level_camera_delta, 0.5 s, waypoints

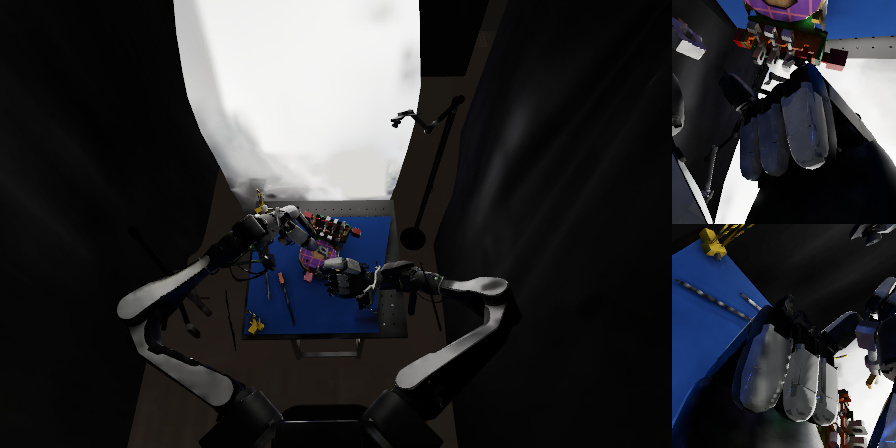R -32 1023 500, -67 -49 56, 63 -77 8, 11, tips 47 92 64, 49 54 69, 27 75 4, 40 74 -11, 54 71 -26. L -61 997 564, 98 21 -4, -6 46 88, 32, tips 29 -104 72, 29 -48 75, 13 -73 13, 26 -76 -3, 41 -77 -15. Camera 1206, 0 85 53, 100 0 0

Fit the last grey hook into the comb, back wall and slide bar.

R498492502474500527489t500500500i500500500 L500500500499500500505t500501500i500499500m500500500
